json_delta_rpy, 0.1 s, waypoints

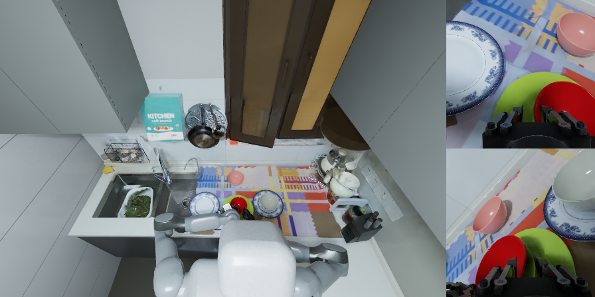R 485 -99 64, 85 14 -51, -27 -72 -64, 29. L 496 12 60, 60 6 -80, 40 -88 24, 29. Camera -54 16 1272, 68 4 -74, 3 -100 -2

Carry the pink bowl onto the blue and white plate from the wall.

{"right": {"position": {"x": -0.3, "y": 0.5, "z": -0.3}, "rotation": {"roll": 0.1, "pitch": 0.2, "yaw": -0.2}, "grip": 0.34}, "left": {"position": {"x": -0.4, "y": -2.7, "z": 1.2}, "rotation": {"roll": -0.3, "pitch": -0.1, "yaw": 0.0}, "grip": 0.34}}
